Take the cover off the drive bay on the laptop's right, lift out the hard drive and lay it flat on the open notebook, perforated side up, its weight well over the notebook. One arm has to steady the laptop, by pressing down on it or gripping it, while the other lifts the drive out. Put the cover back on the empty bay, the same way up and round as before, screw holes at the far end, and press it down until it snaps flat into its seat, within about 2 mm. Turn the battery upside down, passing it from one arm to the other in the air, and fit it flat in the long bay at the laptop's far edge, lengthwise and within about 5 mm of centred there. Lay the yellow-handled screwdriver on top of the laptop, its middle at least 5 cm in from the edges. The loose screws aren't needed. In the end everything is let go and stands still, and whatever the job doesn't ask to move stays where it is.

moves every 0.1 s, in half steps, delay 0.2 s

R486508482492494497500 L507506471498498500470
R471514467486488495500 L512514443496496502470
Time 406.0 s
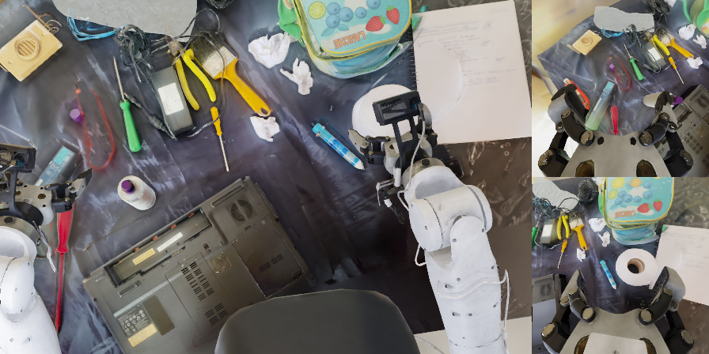C579 R546775329474559576595504530121e583767211 L406770308511560579599499487120e425761188

R462514462485484492500 L513520427496494502480
R474508475490490495500 L509512451
R475508473490490495492 L513514451498496500472
R470514463485486492492 L516516439498496502472
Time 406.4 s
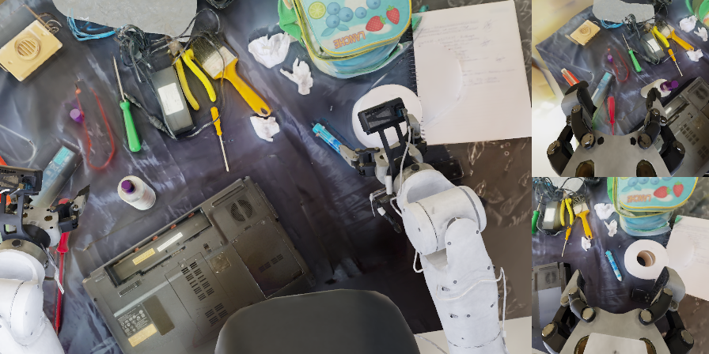C579 R540778322471567568593503537121e584767212 L408773297509562578599499490091e430760178

R462514460483484492494e523494526 L519522428496496502482
R474506477490490495500e530492523 L511514453
R476508476491488493500 L516516457496498500480
R468516463485484492500 L525522448498498500480
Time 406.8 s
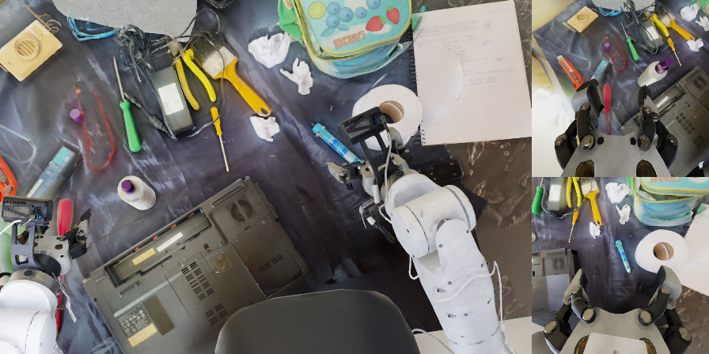C579 R534781316468575558590503544113e585767215 L412776286506563577600500492063e437757166

R462516458483484492500 L532528439498498500488
R462516458483484492492e522490538 L540532442496498500486
R458516458483484492492e567468569 L548534446498498500488
R468518461483484490495 L547534452498498498492
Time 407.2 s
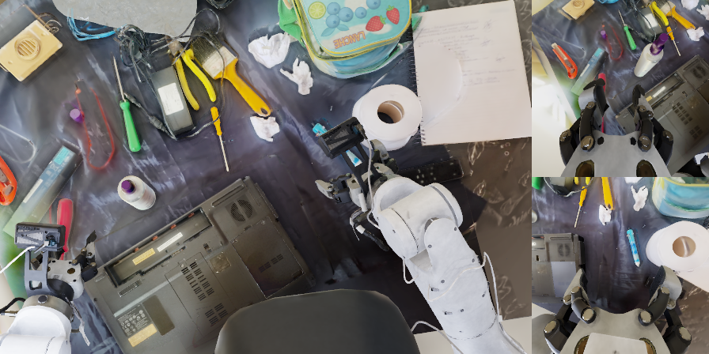C579 R528784308467582547585504552111e588766220 L416780277504564577600500494042e445752157

R472518463485482488495 L549536451498500498488
R468518461483482488500e547446589 L549536453500500498489
R468518461483484488500e535446588 L549536453498500498493
R471516467487484489495 L549536453496498498488
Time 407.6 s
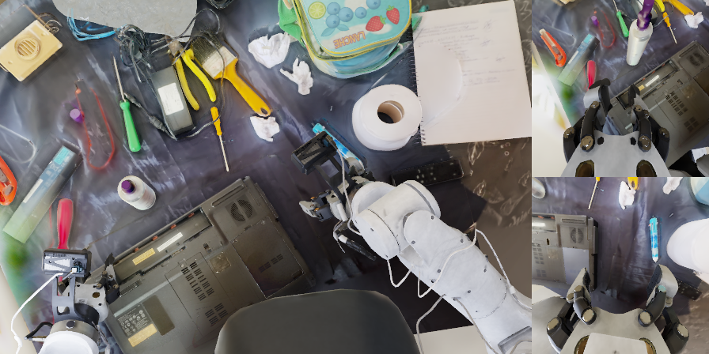C579 R520788299467589531579508561103e599759234 L424787268503564577600501495026e455743148

R466518462485482490500 L549538451498498498489
R466518460483484490500e493462568 L549536453498498498493e508442461
R468516463483484490500e487462567 L549540449496498498488e498444464
R468516463485484490500 L553540449498502498489
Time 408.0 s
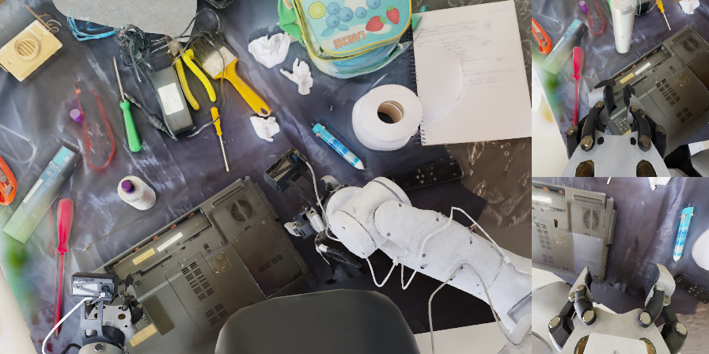C579 R512792288471595513571512569098e601750250 L434794258501564577600501497012e463732140

R465516464485484490500 L551540449
R460518456481482490492e460474554 L529526469
R462516460483484490492 L511510487
R465514466487486493495 Le482498494
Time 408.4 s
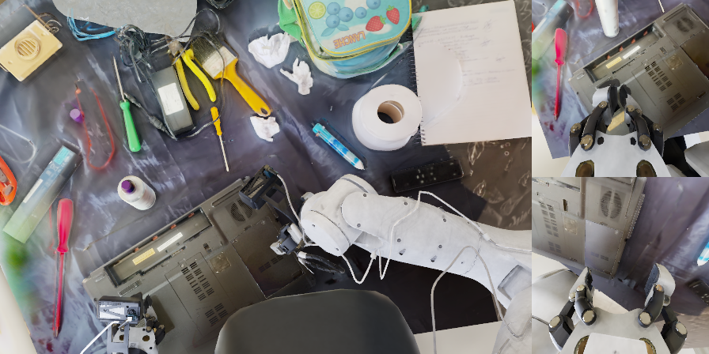C579 R505796279476597497564518575095e595745260 L442800250503564577600500496000e463724135

R480508480492492495500 Le479498494
R485508484492494497500 L504500500
R484508482490492497500e479476528 L504502500
R482508480492492495500e479472532
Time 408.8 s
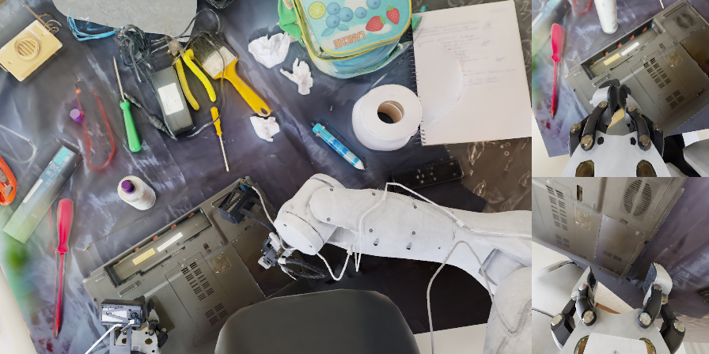C579 R501798274480597489559521578090e589742266 L442800249502564577600500497000e461723134

R487506491496494496500
R489506489496496498500
R491506489496496498500e486480519
R491504487494496497500e485472525
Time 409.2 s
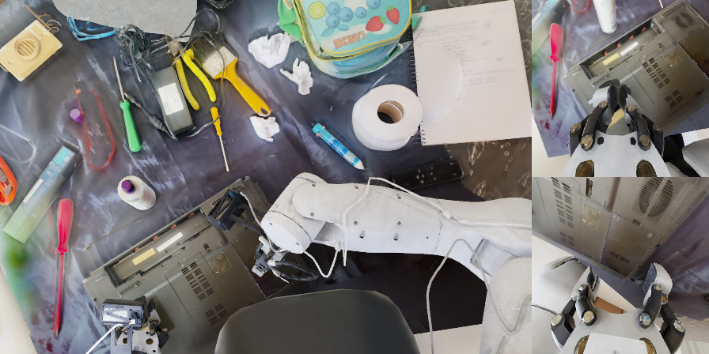C579 R498800271483597483556523579090e586739270 L442801249503564577600500496000e461723134

R492504495496496496500
R491504493496496498500
R493502493
R498502496e496478516
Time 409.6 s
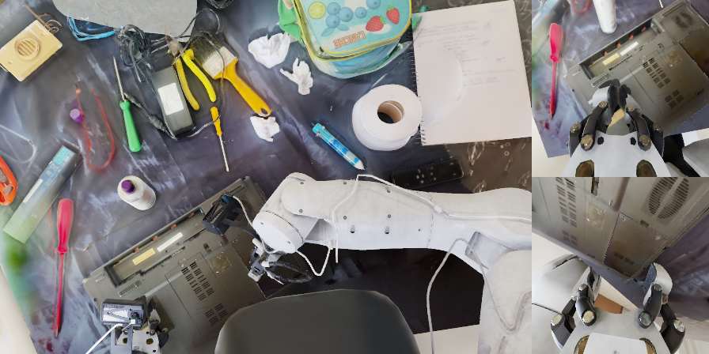C579 R496801269485597479554526580090e583735274 L442801249503564577600500496000e461723134

Re498478516 Le490498497
R504500504 Le490498497
hold
hold
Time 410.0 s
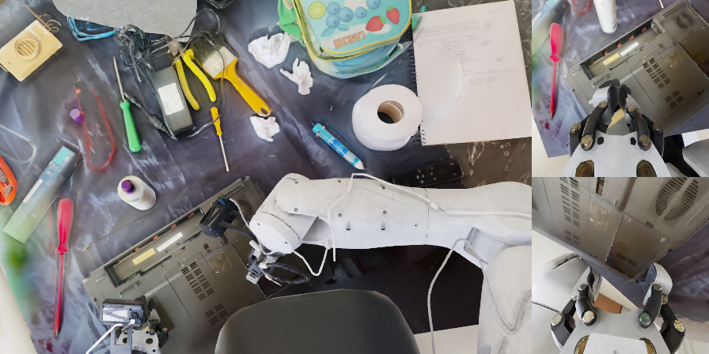C579 R495801268485597478554526580090e582734275 L442801250503564577600500497000e460723134

hold
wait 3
Re498472516
Re495446530
R503500506e491434533
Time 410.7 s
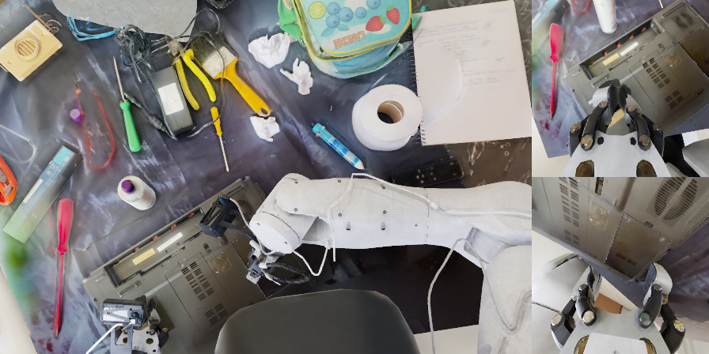C579 R495801268485596478554527580090e582732276 L442801250503564577600500496000e460723134

R502500504e487430533
R502500504e481422532
R505502507e479414530
R505502509e475410528
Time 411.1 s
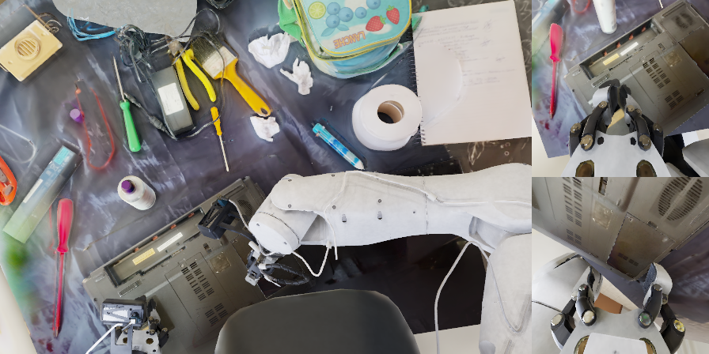C579 R495800267485596478553527580090e581722281 L442801250503564577600500496000e460723134

R507502509e469408525
R507502509e466406521
R509502511e460406516
R507502511e455406512
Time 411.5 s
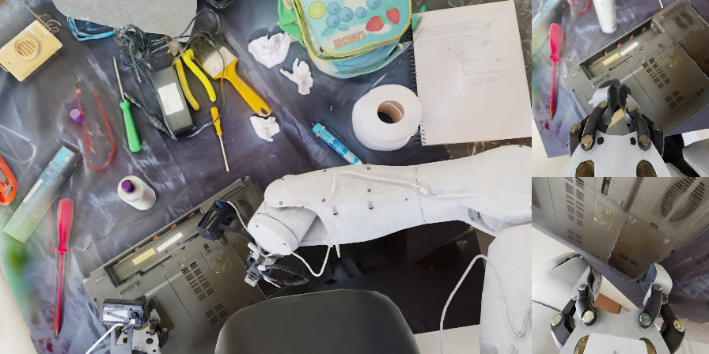C579 R494800267485596478552527581090e576710285 L442801250503564577600500496000e460723134

R507502511e451408505
R507502511e448410501
R507502511e444412494
R505500511e439416490
